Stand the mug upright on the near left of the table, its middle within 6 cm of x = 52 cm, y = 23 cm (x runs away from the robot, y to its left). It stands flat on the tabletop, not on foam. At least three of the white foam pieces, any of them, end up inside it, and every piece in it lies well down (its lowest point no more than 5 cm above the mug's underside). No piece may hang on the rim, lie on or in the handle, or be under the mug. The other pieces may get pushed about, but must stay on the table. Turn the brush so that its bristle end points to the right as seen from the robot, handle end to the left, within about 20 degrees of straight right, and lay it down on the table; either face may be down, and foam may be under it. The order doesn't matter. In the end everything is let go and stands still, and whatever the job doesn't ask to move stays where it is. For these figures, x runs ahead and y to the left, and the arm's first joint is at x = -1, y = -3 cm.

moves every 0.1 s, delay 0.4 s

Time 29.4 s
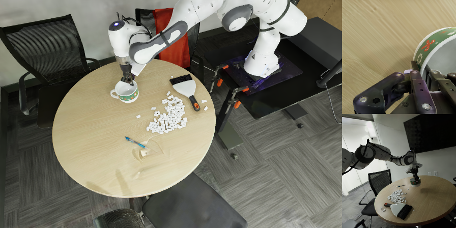C557 R445698430502600501458501409010e558599448

R498502499
R498501499
R498501499
hold
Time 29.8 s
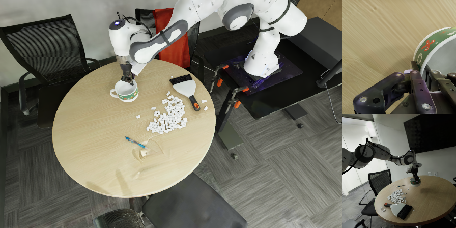C557 R445698430501600501458501409010e559598448

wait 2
R511501492
R524501484
R534500479
R545497475
R551494476
R553493479
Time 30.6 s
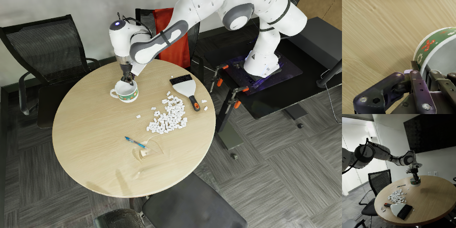C557 R445698429500600501458501409010e559597448

R554493482
R554493483
R553493484
R553493483
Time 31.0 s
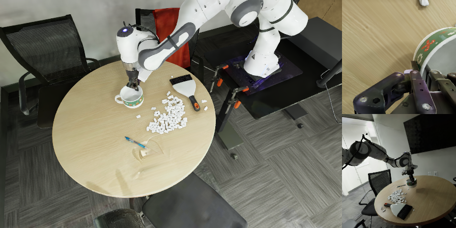C557 R454700420500600501459500409010e564590443

R552493483
R551493483
R550493483
R550493483
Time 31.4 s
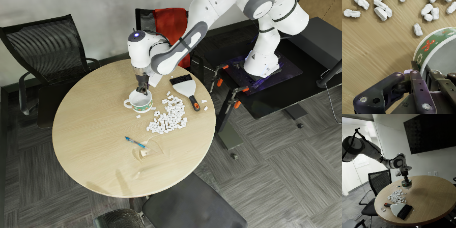C557 R467700413500600501459501409010e571581440

R548493483
R548492483
R548492482
R547492483
